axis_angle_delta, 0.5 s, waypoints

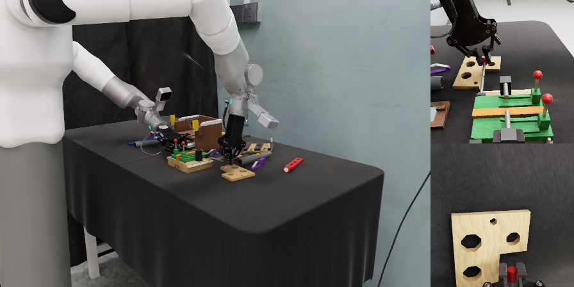R 448 -231 41, -26 -2 -96, -96 2 26, 10. L 410 -48 47, -1 -95 -31, -100 1 0, 16. Camera -209 -975 360, 61 75 -26, 77 -63 -1

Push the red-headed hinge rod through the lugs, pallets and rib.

right position: 0.0 1.3 0.0; rotation: 0.58 0.18 -0.80 0.2; gripper: 0.0
left rotation: 0.08 0.59 -0.81 0.1; gripper: 0.0
